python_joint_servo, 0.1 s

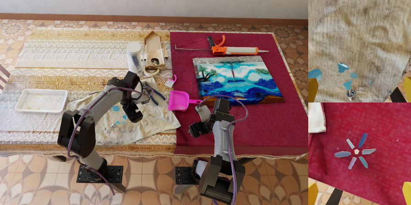R joints -17 64 40 -50 -12 -39, 215 -258 91, 30 13 -94, 40 -92 0, 92. L joints -24 93 72 -61 5 34, 285 87 123, 9 -14 -99, -85 -52 0, 93. Camera -148 -16 955, 50 0 -87, 1 -100 1
right.servo_j([-0.290, 1.121, 0.694, -0.878, -0.215, -0.673])
right.gripper.move(0.092)
left.servo_j([-0.417, 1.627, 1.260, -1.063, 0.090, 0.597])
left.gripper.move(0.093)

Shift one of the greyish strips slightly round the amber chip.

right.servo_j([-0.299, 1.083, 0.685, -0.903, -0.245, -0.702])
right.gripper.move(0.093)
